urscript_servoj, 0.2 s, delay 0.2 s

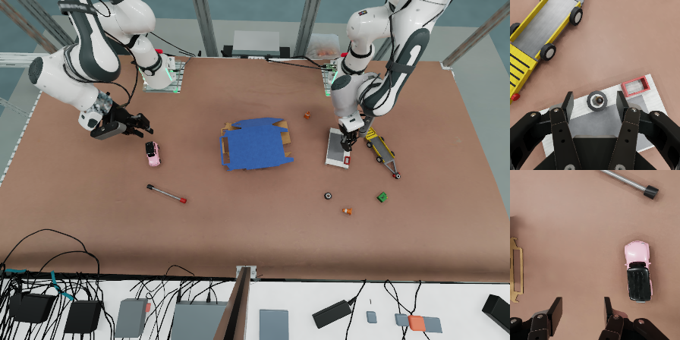R joints 4 -11 0 -146 26 133 -24, 436 -431 195, 1 33 -94, 16 -93 -33, 50. L joints 12 5 -26 -154 75 145 -142, 411 495 68, 30 47 -83, 85 -52 1, 60. Camera 839 28 932, -32 0 -95, -2 100 1
servoj([0.0722, -0.1902, -0.0027, -2.5428, 0.4611, 2.3213, -0.4196]) # right
rq_move(110) # right
servoj([0.2166, 0.0879, -0.4584, -2.6856, 1.3051, 2.5343, -2.4790]) # left
rq_move(83) # left

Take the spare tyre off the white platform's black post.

servoj([0.2137, 0.2047, -0.4335, -2.6341, 1.3909, 2.5151, -2.5519]) # left
rq_move(109) # left
